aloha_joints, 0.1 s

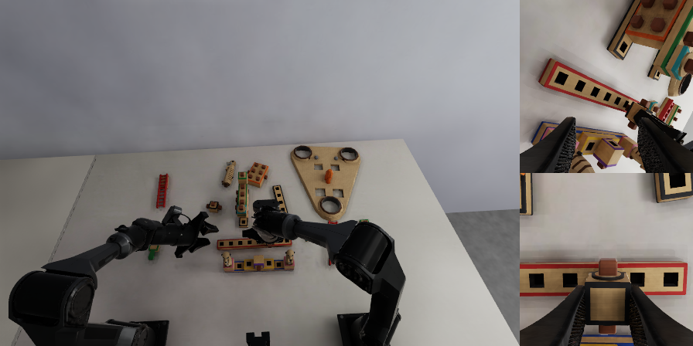R joints 49 110 -66 -16 46 60, 280 -56 66, 26 -1 -97, -1 -100 0, 31. L joints -10 88 -34 -72 38 14, 270 129 119, 31 -62 -72, 44 -57 69, 46. Camera -96 -35 887, 62 0 -79, -3 -100 -3
[-0.174, 1.541, -0.598, -1.257, 0.657, 0.239, 0.46, 0.848, 1.913, -1.150, -0.284, 0.796, 1.052, 0.31]

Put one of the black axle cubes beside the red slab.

[-0.077, 1.644, -0.581, -1.337, 0.829, 0.448, 0.46, 0.848, 1.903, -1.141, -0.289, 0.773, 1.052, 0.00]
